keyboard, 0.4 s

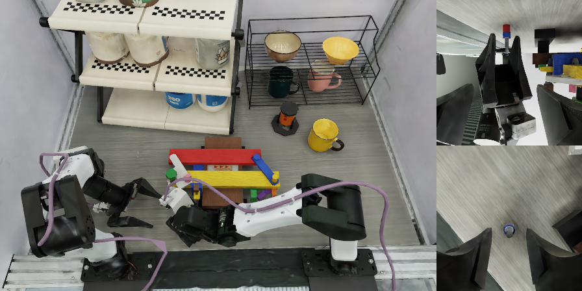R -104 920 299, -57 70 43, 60 0 80, 43. L -197 854 321, 68 71 -16, 24 -1 97, 80. Camera 953, -1 85 53, 100 1 0

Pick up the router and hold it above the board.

R> d1 r19 s3 j2 z40
